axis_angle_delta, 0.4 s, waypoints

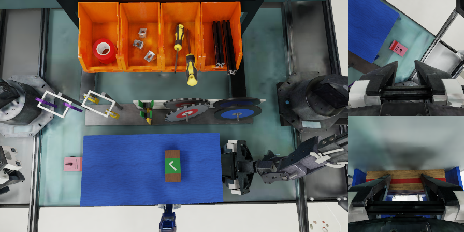R -201 -152 26, 0 67 -74, -100 2 1, 60. L -212 328 238, -22 -14 -97, -56 83 0, 32. Camera -147 -6 682, 16 -2 -99, -2 -100 2

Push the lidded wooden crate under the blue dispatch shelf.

right position: 0.3 -3.5 0.8; rotation: -0.20 -0.73 0.66 0.2; gripper: 6.0
left position: 0.0 0.0 0.0; rotation: -0.36 0.02 0.93 0.1; gripper: 3.4
